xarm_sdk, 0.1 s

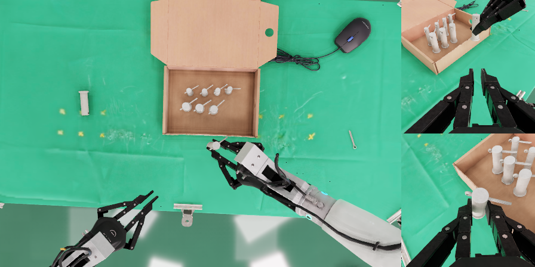R 392 -23 89, 35 69 -63, 79 -58 -20, 19. L 277 121 135, 59 -69 -43, -76 -65 1, 11. Camera 455 -1 871, -4 1 -100, 1 -100 -1
right.set_servo_cartesian([392.0, -22.9, 89.3, -162.3, -48.6, 40.1])
right.set_gripper_position(148)
left.set_servo_cartesian([276.7, 121.1, 135.4, 178.5, -64.5, -47.9])
left.set_gripper_position(89)

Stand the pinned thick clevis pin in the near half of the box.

right.set_servo_cartesian([454.9, -46.7, 92.3, -168.7, -50.2, 40.7])
right.set_gripper_position(0)
left.set_servo_cartesian([268.4, 130.6, 140.9, 177.5, -63.6, -47.9])
left.set_gripper_position(88)
